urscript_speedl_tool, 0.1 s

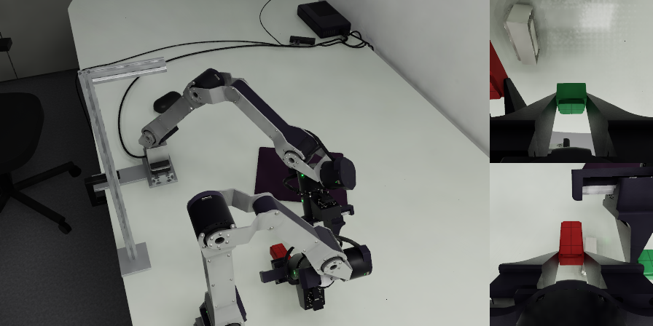R 90 878 616, -25 74 62, 94 5 33, 31. L 174 869 637, 19 80 -56, 94 1 33, 31. Camera 955, 0 68 73, 100 0 0

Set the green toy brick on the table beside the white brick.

speedl(in_tool([-0.016, -0.063, 0.044, 0.02, 0.09, 0.02]), a=5) # right
rq_move(255) # right
speedl(in_tool([0.006, 0.028, 0.051, 0.03, 0.09, 0.07]), a=5) # left
rq_move(255) # left
